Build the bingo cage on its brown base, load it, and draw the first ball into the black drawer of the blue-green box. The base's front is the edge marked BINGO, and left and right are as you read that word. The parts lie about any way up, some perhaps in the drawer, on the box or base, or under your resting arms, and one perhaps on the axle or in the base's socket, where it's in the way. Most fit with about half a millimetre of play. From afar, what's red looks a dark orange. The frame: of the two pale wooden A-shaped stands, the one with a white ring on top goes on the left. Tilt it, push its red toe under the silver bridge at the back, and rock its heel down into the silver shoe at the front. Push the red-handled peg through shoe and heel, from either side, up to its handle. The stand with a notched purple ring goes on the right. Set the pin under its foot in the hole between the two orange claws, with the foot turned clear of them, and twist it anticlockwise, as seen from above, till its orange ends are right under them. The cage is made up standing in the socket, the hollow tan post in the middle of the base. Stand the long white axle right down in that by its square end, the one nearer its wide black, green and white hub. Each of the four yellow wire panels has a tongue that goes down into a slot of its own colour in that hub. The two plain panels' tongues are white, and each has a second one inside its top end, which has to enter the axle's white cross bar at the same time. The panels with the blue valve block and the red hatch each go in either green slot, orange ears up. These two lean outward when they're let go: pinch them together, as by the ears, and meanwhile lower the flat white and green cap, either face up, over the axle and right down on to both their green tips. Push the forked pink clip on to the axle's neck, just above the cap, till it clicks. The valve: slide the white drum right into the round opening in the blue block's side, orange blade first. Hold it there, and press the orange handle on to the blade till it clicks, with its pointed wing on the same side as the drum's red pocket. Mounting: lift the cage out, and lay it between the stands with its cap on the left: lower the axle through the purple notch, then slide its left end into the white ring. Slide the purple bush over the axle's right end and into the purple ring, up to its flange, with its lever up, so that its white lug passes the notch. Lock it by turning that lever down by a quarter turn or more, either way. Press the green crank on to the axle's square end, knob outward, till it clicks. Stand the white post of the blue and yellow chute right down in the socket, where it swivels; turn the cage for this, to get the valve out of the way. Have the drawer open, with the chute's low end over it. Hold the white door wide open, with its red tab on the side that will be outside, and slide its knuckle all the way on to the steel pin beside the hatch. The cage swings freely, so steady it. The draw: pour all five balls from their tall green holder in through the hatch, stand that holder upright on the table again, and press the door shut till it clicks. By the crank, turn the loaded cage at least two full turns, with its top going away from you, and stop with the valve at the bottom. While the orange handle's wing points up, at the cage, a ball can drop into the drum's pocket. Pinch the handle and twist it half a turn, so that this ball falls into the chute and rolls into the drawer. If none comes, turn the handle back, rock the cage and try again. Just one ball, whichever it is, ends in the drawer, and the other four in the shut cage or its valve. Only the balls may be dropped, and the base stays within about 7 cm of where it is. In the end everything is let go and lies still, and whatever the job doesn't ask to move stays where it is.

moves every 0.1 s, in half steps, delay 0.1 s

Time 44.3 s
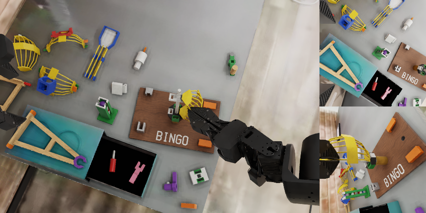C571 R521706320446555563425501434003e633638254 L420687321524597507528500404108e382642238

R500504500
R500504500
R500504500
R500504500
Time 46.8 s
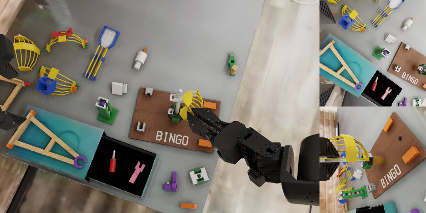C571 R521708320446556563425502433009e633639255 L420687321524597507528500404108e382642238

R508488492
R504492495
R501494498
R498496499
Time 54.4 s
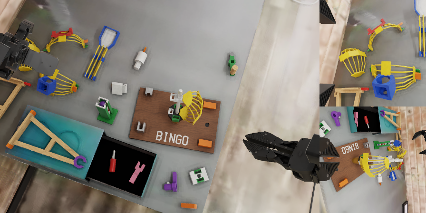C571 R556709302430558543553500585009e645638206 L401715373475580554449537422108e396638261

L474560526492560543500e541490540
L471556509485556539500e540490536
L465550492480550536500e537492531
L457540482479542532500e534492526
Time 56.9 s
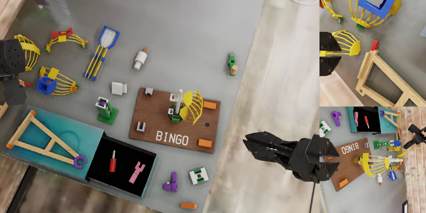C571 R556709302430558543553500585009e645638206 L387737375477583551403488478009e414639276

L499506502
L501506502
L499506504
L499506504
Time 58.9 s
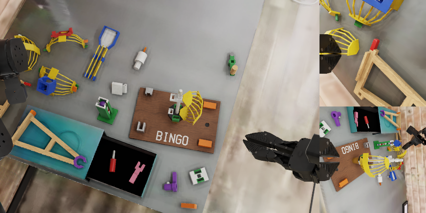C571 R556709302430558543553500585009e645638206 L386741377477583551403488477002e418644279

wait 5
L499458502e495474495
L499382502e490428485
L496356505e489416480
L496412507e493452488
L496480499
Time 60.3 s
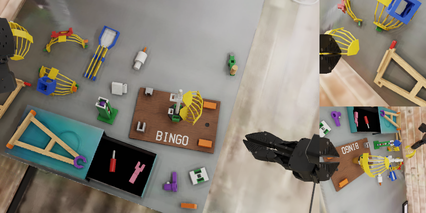C571 R556709302430558543553500585009e645638206 L387721377478583551403488478002e416632276

L496498501
L496498501
L496498499
hold
L504504495502496494498e491498493
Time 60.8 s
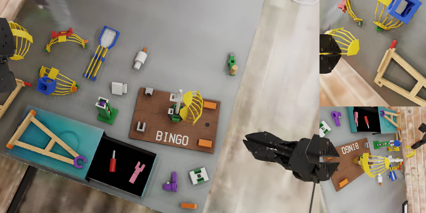C571 R556709302430558543553500585009e645638206 L387721377478583551403488478002e415632276

L526512482502486476498e468498479
L557514466504474454498e441500459
L594494461508468434498e419500439
L616456461509466422498e410504421
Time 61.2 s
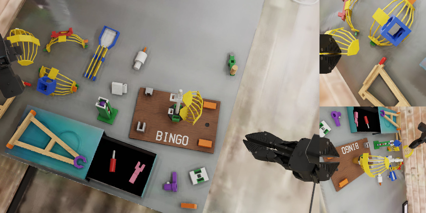C571 R556709302430558543553500585009e645638206 L392724373487585551406505467002e410632272

L626410464510470418498e413510410
L617374468511476422498e422516408
L597360464508482432498e437520412
L569372467508490448498e455520430
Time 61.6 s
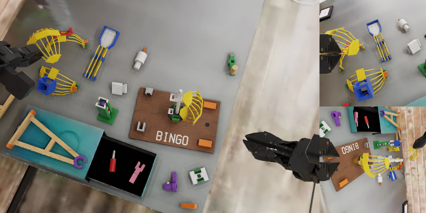C571 R556709302430558543553500585009e645638206 L418706363527578557438559448002e391635253

L539414478507496469498e473512455
L515462490503500488498e491504481
L502492499
hold
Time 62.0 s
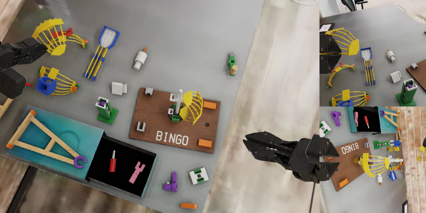C571 R556709302430558543553500585009e645638206 L425691360539570560453571448002e386637245

hold
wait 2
L508496502501498498498e499502498
L530490504501498490498e500504500
L561482506502498478498e499508502
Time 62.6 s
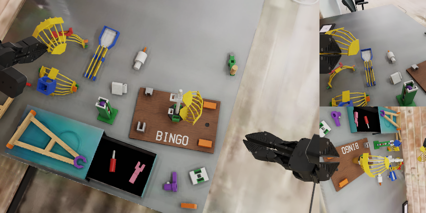C571 R556709302430558543553500585009e645638206 L426691360539569561453572448003e386637245

L582476510501496467498e501512504
L601472509499494458498e502514507
L612468508494492453498e502518509
L616470501489490449498e502522509
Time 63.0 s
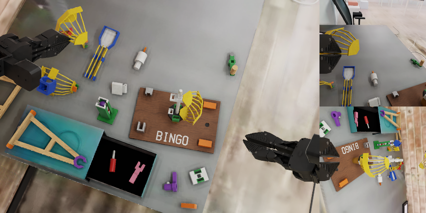C571 R556709302430558543553500585009e645638206 L445684363554556563478582447003e386640246

L615474496486486446498e502524507
L609486486477484446498e500524506
L604500477471484448498e502526507
L596514468465484453498e501528504
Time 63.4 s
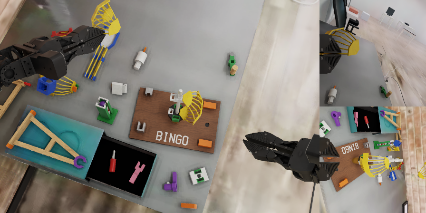C571 R556709302430558543553500585009e645638206 L467679362566540564517575436002e386645247

L589532454459484460498e501528502
L585544440456486465498e501528502
L580554427454490473498e502528501
L573562416451492480498e500526500
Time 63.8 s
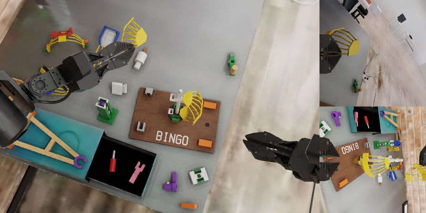C571 R556709302430558543553500585009e645638206 L485686353569539561544543421002e387650248

L567560406454496485498e501524498
L560556402459498491498e501522498
L551550406464500494498e501518496
L540540415472504496498e501514496
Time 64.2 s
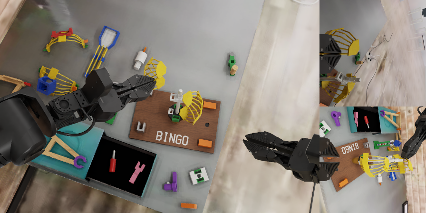C571 R556709302430558543553500585009e645638206 L497698335571551549551512415002e387655248

L528530435480504499498e501512498
L515516461489502501498e501506498
L506504485e501502498
L501500496
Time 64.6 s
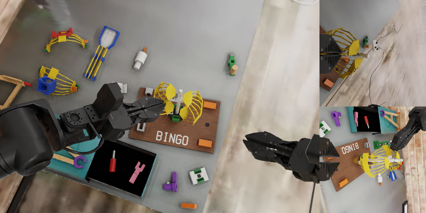C571 R556709302430558543553500585009e645638206 L502703324572556541549501413002e387657248

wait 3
L501504498
L503506497498504501498
L501506498
L499504502
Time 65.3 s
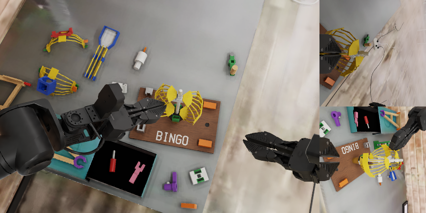C571 R556709302430558543553500585009e645638206 L503704323572556540548500412003e387657248

L500506500
L500506500
L501508498
L500510500
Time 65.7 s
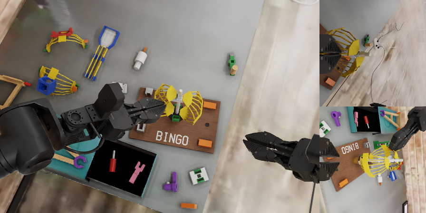C571 R556709302430558543553500585009e645638206 L503705323572557539548500412003e387657248

L501510498
L501506498
hold
hold
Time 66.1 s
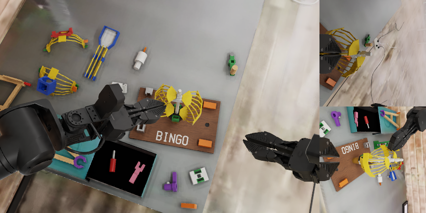C571 R556709302430558543553500585009e645638206 L503706323572557539548500412003e387658248

hold
L500504500
L500506500
L500508500
L501508498
L501508498
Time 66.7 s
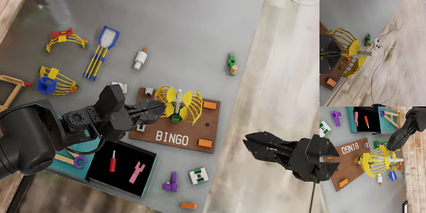C571 R556709302430558543553500585009e645638206 L503707323572557539548500412003e387658248

L500510500
L500510500
L500508500
L500504500
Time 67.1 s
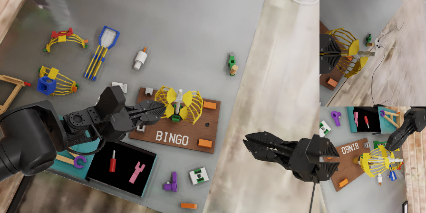C571 R556709302430558543553500585009e645638206 L503708323573557539548500412003e387658248

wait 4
L500500500
L500500500500500500514
L500500500500500500508
L500500500500500500505
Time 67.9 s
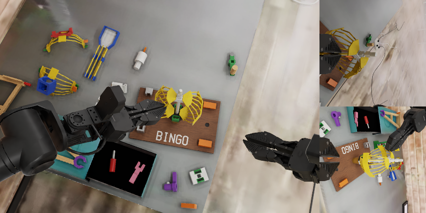C571 R556709302430558543553500585009e645638206 L503709323573556539548500412006e388659248

hold
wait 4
L497496497
L495494496
L491492495
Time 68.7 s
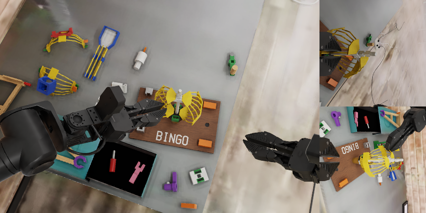C571 R556709302430558543553500585009e645638206 L502709323573557539548500412010e387658248

L489490495
L493492496
L498494499
hold
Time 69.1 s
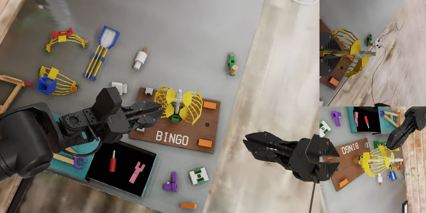C571 R556709302430558543553500585009e645638206 L501708322573557539547500412010e386658246

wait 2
L486486496e492494485
L448460486e474478449
L408430473e459462406
L387410457e458456374
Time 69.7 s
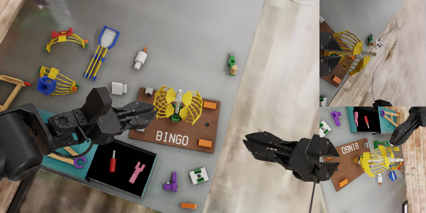C571 R556709302430558543553500585009e645638206 L494703319573557538547499412010e383655239

L392410441e469462365
L415426439e484474377
L450454457e493484419
L480482482e499494466
